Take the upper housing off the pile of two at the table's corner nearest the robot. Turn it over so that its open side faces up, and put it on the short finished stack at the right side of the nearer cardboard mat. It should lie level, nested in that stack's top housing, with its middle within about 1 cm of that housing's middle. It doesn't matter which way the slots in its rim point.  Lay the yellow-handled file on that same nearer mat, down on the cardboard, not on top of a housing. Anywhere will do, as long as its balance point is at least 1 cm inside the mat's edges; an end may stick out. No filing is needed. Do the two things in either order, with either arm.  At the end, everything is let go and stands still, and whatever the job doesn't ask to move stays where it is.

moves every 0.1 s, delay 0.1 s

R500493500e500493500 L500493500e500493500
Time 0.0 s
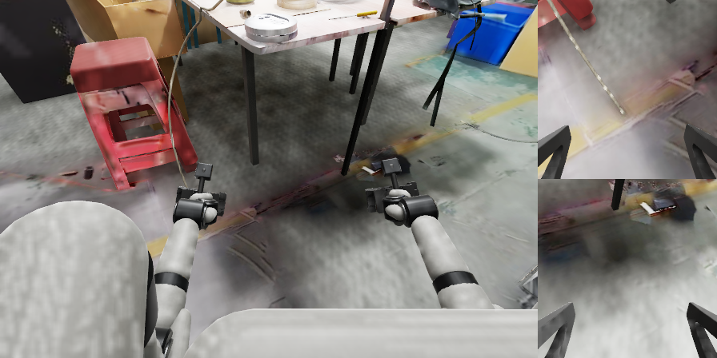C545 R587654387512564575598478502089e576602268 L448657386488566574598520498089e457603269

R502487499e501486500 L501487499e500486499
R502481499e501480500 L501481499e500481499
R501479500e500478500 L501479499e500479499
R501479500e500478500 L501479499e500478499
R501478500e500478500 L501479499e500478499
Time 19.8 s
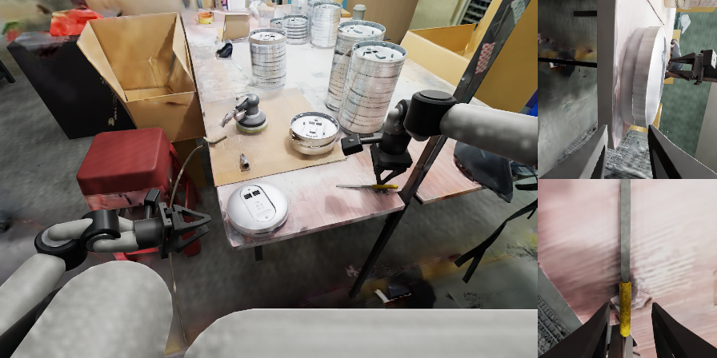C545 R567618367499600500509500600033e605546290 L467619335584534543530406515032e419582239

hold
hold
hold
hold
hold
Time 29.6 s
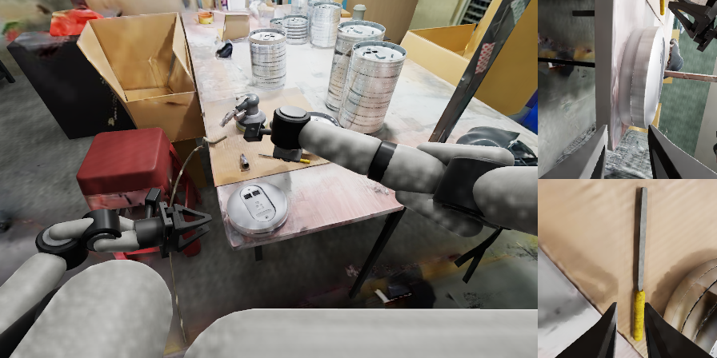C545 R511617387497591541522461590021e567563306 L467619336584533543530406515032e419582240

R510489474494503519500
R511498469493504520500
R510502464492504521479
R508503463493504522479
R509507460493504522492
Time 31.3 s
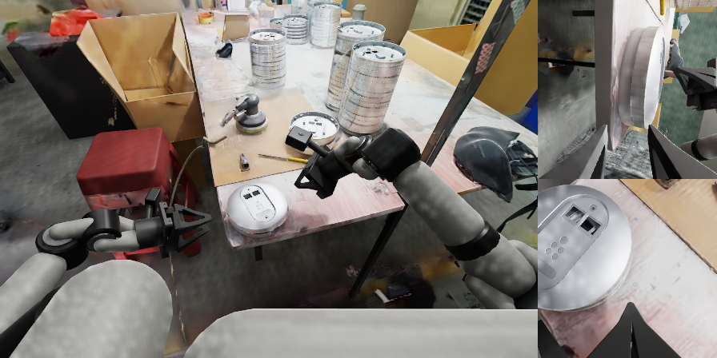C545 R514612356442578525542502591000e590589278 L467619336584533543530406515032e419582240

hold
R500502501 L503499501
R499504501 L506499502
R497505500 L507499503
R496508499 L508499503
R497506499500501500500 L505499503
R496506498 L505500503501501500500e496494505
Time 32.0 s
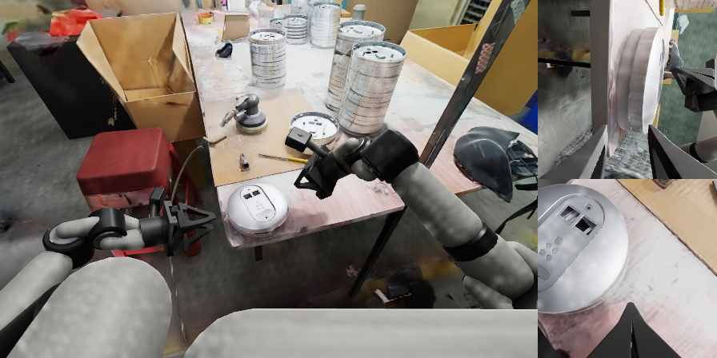C545 R514614357442577527543501590000e589590278 L469619337584533543529406515032e419581241

R496507498 L506500503e496494505
R495508498 L507499503
R496508499 L507498504
R496506499 L506499502
R496505499 L506499502
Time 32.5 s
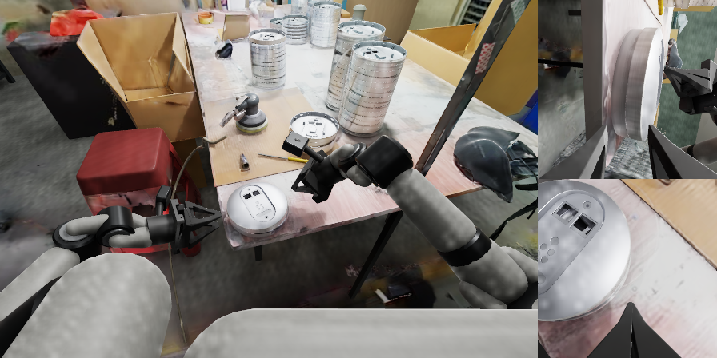C545 R513616357443577527543500590000e588591277 L472620338585532542529405515032e418580243

R496506499e501498501 L507500503
R496508498500500499500e501498500 L508499503
R495508497 L507499504
R498504499 L506499503e497495505
R497505499 L504499502e497494504
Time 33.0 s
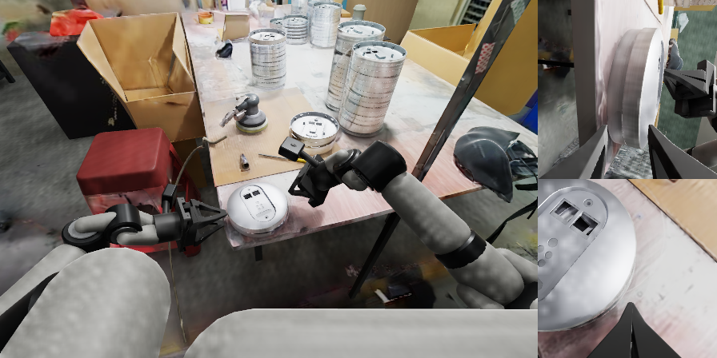C545 R511619357443577527544500590000e587591277 L475620340584533542529405515032e418581244

R496506498 L503498501
R496506498 L503498501
R495502497 L504499501
R493500496 L504499502
R494500496 L503498502
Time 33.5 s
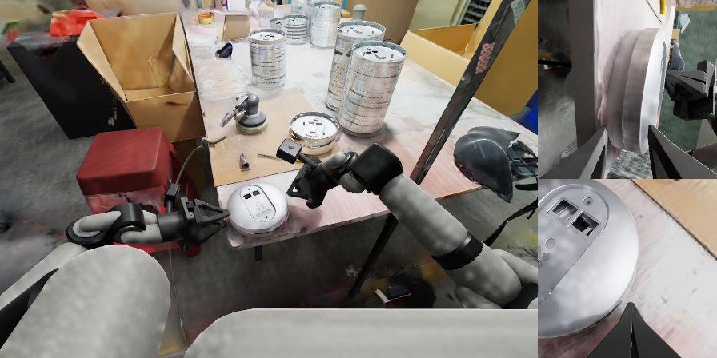C545 R510620356443577528543500590000e587592277 L476620340584533542530406515032e418580245

R494499496 L502499501
R494499496 Le497495502
R494499496 Le497494502
R493498496 L501498500
R492497496 L501497500
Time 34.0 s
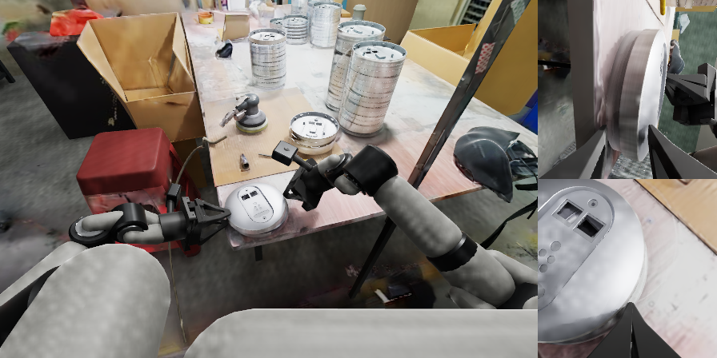C545 R508620355443578527544500590000e586592277 L477621340584533542530406515032e417579246

R493497496 L501498500
R494496496e501496503
R493496496e501496503
R493496496
R496498497
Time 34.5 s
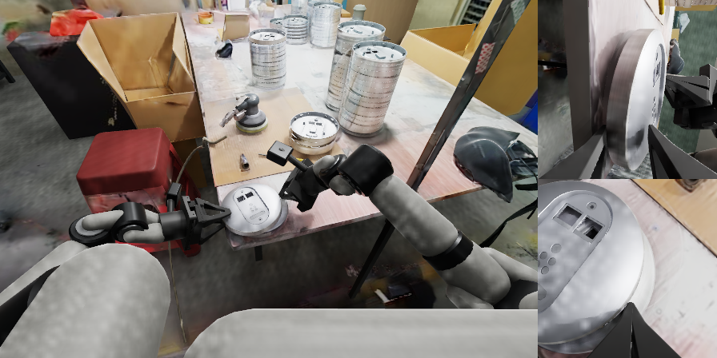C545 R506620354444578528544499590000e585592278 L477620340584533542530406515032e417579246

R497499497
R496499497
R496499497
R497499497
R497499497
R498499498
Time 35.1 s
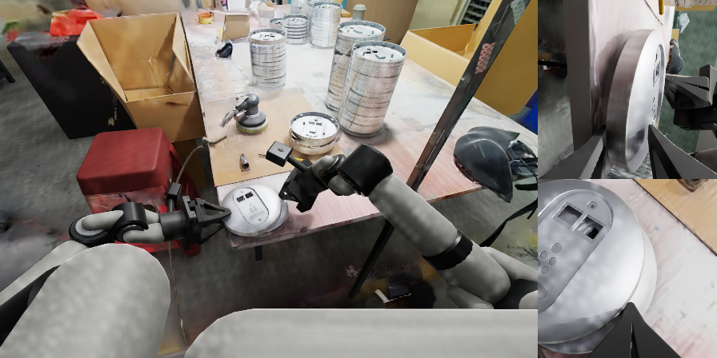C545 R505620354444578528544499590000e585592278 L477620340584533542530406515032e417579246

R498499498
R498499498
R498499498 L500498500
R498499498
R498499499
R498499499
R501496499 L500497500502500495500
R504494501 L500495499504500491500
R516487502500500500530 L500494498506500487500
R531483506501502499530 L498497497507500486500
R551484505502503497523 L495500498507499485500
R562490499501504496505 L495500497507500484500
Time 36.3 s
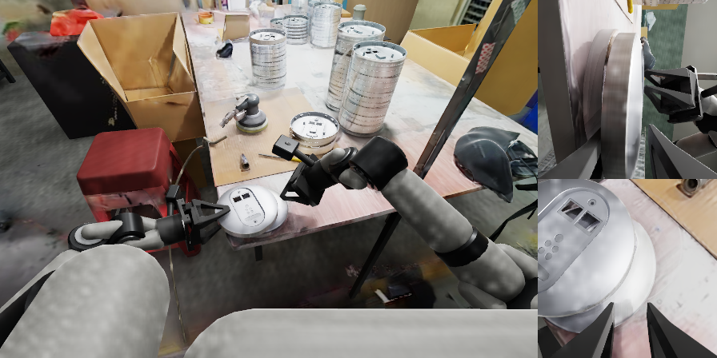C545 R510614353441577526542501591027e590589277 L477617340589511544510401504032e420583245

R567494495499504496500 L495499498507500483500e518520499
R565497492498503496500e541479473 L496499498507499483500e518518501
R564495492499503496500e538477472 L498496500508499484500
R565493494500503495500 L497496500508500485500
R564495491499503495500 L498498499506500487500
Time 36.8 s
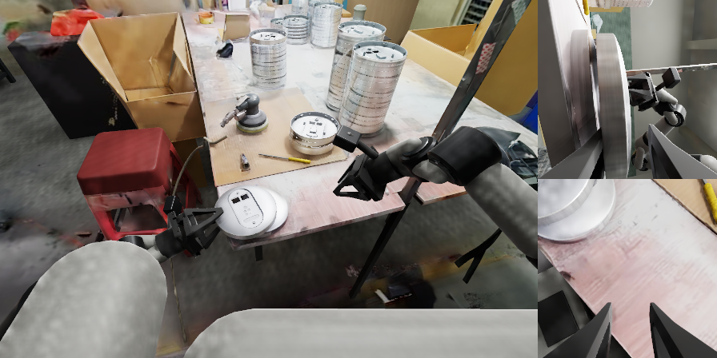C545 R539608350444579527546502589030e608581266 L475616339587478544480403489032e427591245

R564495491499503495500e535459470 L499499499505500489500
R550497495500503494500 L500502501502500495468
R530502494499501496500 L501504502500500499468
R513504495 L500503502500500501482
R510500502 L500502501500500500485
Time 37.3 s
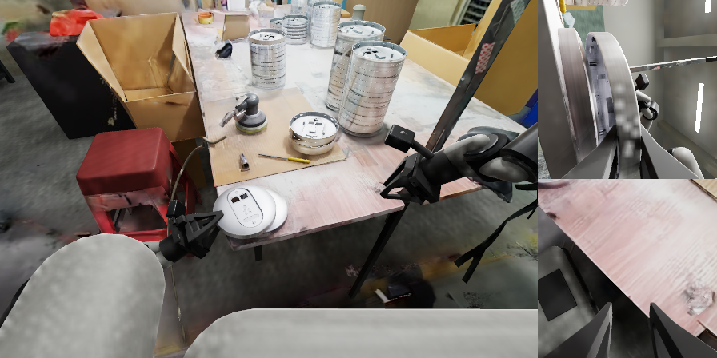C545 R560606346448581527548502587030e619569255 L475616339584464541468407484015e429593247

R506499503 L500501501500500501486
R506498503 L500501501499500501486
R506498503
R505498503
R505498503
R503498502
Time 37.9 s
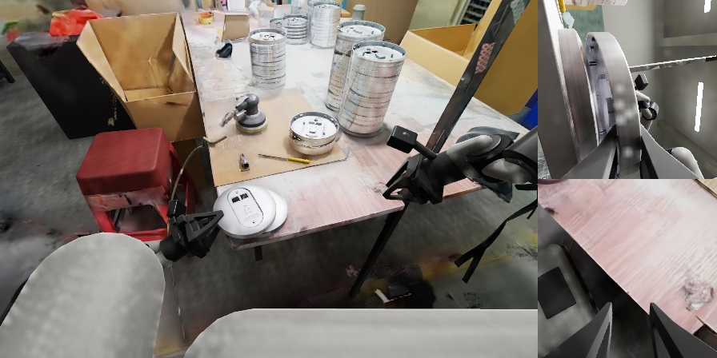C545 R561606346448581527548501588030e619569254 L475616339584464541468407484015e429593248

R502498502
hold
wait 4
L500497499
L500493499
L501484499503499501490
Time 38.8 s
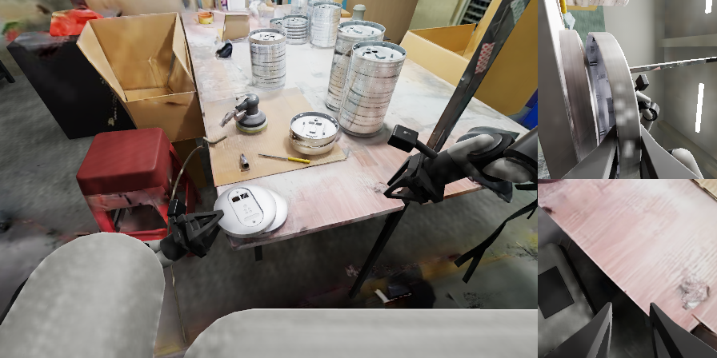C545 R562605346449581528548500588030e619569254 L475616340584465542469406485015e429593247

L500475499506499501490
L501469501515497505490
L502470502522496510490
L505473502525496513490
L506476502525496512490
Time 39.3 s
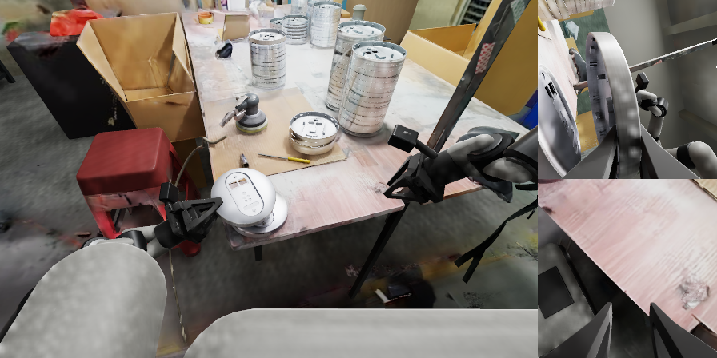C545 R562605346449581528548500587030e619569254 L476606341586468539482409464015e429593243

L507477504526496513490
L508477506526496514490
L510478508526496515490
L512480510526497515490
L514482512526497515490
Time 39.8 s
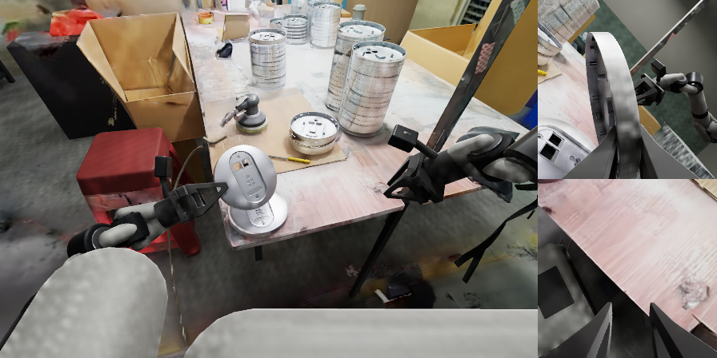C545 R562605346449581528548500587030e619569254 L479599345591478536511431428015e430593242

L516481515526497516490e507505510
L519482517525498517490
L519484519525497517490
L520485521525497518490
L521485522524497519490
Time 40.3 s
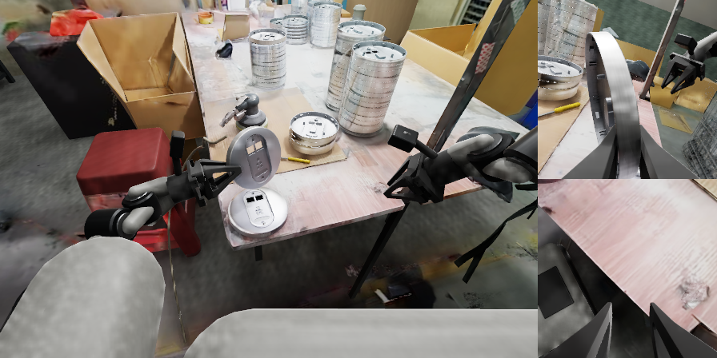C545 R562605346449581528548500587030e619569254 L485595355593493536533473410015e432595247

L522485524523497520490
L522485525523497520490
L523486526523497520490
L523488528523497521490
L523489529522497521490
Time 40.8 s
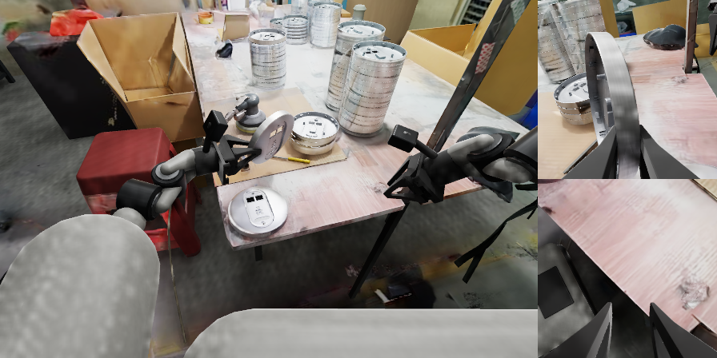C545 R562605346449581528548500587030e619569254 L495593368589512545541522412015e433593258

L523489529521497521490
L523490528520497522490
L523491528520496523490
L522493528520496523490
L522495529519496523490
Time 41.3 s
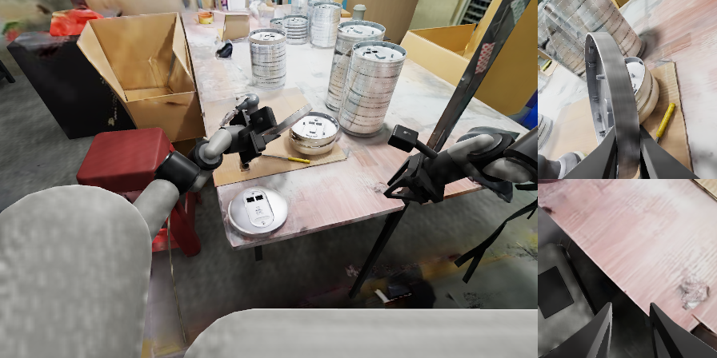C545 R562605346449581528548500587030e619569254 L506593383576529559530565430015e436589271

L521497528517496523490
L521497526517496523490
L519498524517496524490
L518500523516496524490
L516502519513497520490
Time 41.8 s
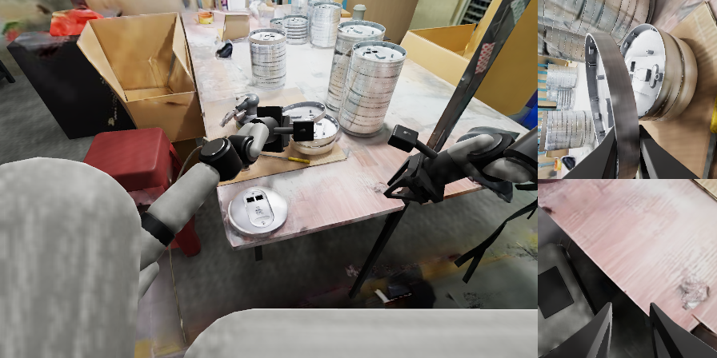C545 R562605346449581528548500587030e619569255 L515597396555539574500589454015e442585283

L515503516509498517490
L514504510504499511490
L513502506500500505490
L509501503
L506500502499501502490
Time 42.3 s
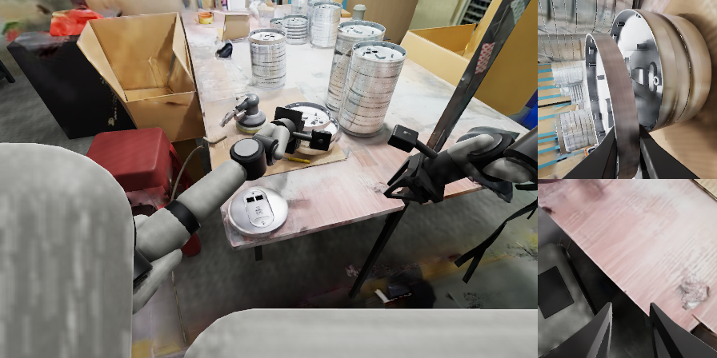C545 R562605346449581528548500587030e619569255 L520602401544542580483591461015e448583289

L504498501
L504495500
L503495499
L504495499
L504495499
L504495499
